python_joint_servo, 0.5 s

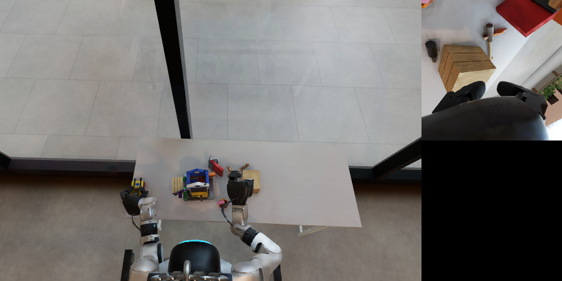R joints -26 -38 60 4 -74 64 -12, 359 -171 119, 68 -32 -66, 72 46 52, 17, tips -20 76 127, -20 98 122, -51 43 53. L joints -22 3 16 13 -13 45 71, 334 269 58, 86 7 -50, -7 100 1, 23, tips 19 66 125, 15 91 124, 47 33 51. Camera 31 -30 1110, 45 -1 -89, 0 -100 2
right.servo_j([-0.460, -0.667, 1.052, 0.061, -1.297, 1.114, -0.213])
right.gripper.move(0.017)
right.move_thumb(-0.020, 0.076, 0.127)
right.move_index(-0.020, 0.098, 0.122)
right.move_middle(-0.051, 0.043, 0.053)
left.servo_j([-0.381, 0.055, 0.280, 0.231, -0.234, 0.778, 1.247])
left.gripper.move(0.023)
left.move_thumb(0.019, 0.066, 0.125)
left.move_index(0.015, 0.091, 0.124)
left.move_middle(0.047, 0.033, 0.051)

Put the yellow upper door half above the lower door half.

right.gripper.move(0.023)
right.move_index(-0.019, 0.098, 0.122)
left.servo_j([-0.385, 0.054, 0.288, 0.173, -0.249, 0.837, 1.264])
left.gripper.move(0.000)
